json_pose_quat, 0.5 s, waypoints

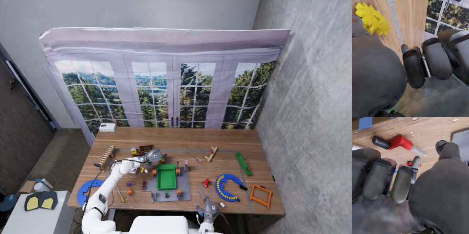R 303 -200 66, 30 23 -93, -58 82 2, 37, tips -74 -138 227, -72 -184 229, -35 -148 128, -15 -150 123, 1 -156 117. L 655 93 81, 69 -4 -72, 39 -82 42, 80, tips -67 126 221, -69 220 221, -27 155 120, -5 155 118, 13 161 109. Camera -129 -55 1312, 70 1 -71, 1 -100 -1
{"right": {"position": [0.303, -0.200, 0.066], "rotation": [0.181, -0.296, 0.935, 0.068], "gripper": 0.037, "thumb": [-0.074, -0.138, 0.227], "index": [-0.072, -0.184, 0.229], "middle": [-0.035, -0.148, 0.128], "ring": [-0.015, -0.150, 0.123], "little": [0.001, -0.156, 0.117]}, "left": {"position": [0.655, 0.093, 0.081], "rotation": [0.129, 0.888, 0.269, 0.351], "gripper": 0.080, "thumb": [-0.067, 0.126, 0.221], "index": [-0.069, 0.220, 0.221], "middle": [-0.027, 0.155, 0.120], "ring": [-0.005, 0.155, 0.118], "little": [0.013, 0.161, 0.109]}}

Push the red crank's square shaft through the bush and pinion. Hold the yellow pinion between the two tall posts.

{"right": {"position": [0.315, -0.234, 0.064], "rotation": [0.201, -0.230, 0.949, 0.075], "gripper": 0.039}, "left": {"position": [0.656, 0.092, 0.084], "rotation": [0.130, 0.887, 0.270, 0.350], "gripper": 0.082}}
